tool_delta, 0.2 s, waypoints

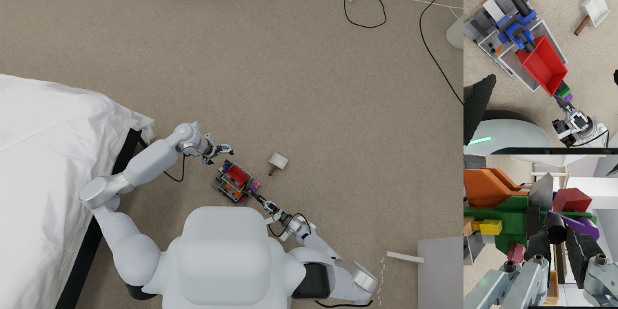R 117 1333 271, -77 0 63, 0 -100 0, 17. L -35 1183 406, 43 90 2, 87 -42 27, 101. Camera 1495, 0 94 34, 100 0 0

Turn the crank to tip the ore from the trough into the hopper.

R494498502500500500487 L500500500500500500501
